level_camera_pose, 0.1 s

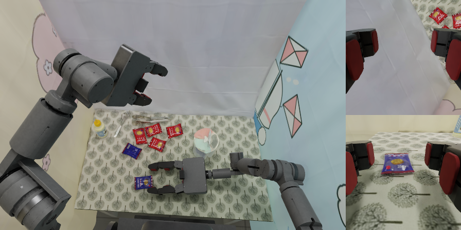R -107 1211 294, -98 22 -2, -1 2 100, 105. L -70 726 542, 32 82 48, -54 57 -62, 106. Camera 1261, 0 87 49, 100 0 0
R473803323402522498499502600105 L482682385532582548446557438106

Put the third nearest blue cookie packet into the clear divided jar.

R473803323402520497497500600106 L483681385532582548446558438106
